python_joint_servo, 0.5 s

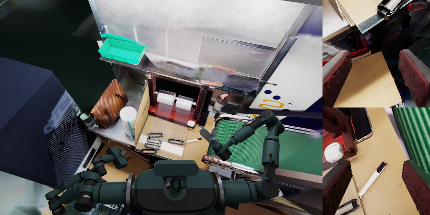R joints -1 68 131 127 26 -78 -5, 395 -261 174, 57 -9 -81, -61 -72 -35, 44. L joints -65 -40 130 -151 -9 62 -10, 293 301 76, 37 -47 -80, -79 -61 -1, 42. Camera -121 33 1369, 53 2 -85, -1 -100 -3
right.servo_j([-0.021, 1.194, 2.293, 2.211, 0.456, -1.365, -0.082])
right.gripper.move(0.044)
left.servo_j([-1.135, -0.706, 2.267, -2.634, -0.158, 1.079, -0.171])
left.gripper.move(0.042)

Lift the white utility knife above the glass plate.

right.servo_j([-0.220, 1.268, 2.641, 1.731, 1.031, -1.123, -0.236])
right.gripper.move(0.043)
left.servo_j([-1.548, -1.030, 2.713, -2.513, -0.142, 1.267, -0.118])
